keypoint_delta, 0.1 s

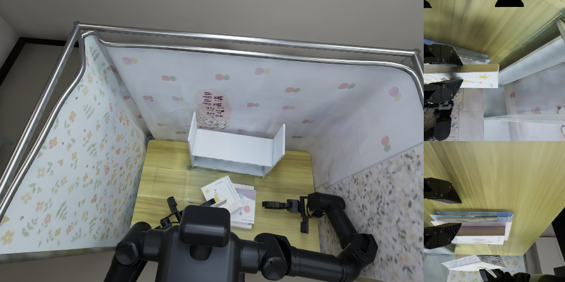R 315 1231 172, -83 55 11, -55 -83 7, 40. L 23 1161 176, 81 37 46, 36 -93 10, 27. Camera 1280, 2 91 41, 100 -2 0

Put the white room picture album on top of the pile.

R500499501497496500502504499 L531499511500525476519475483
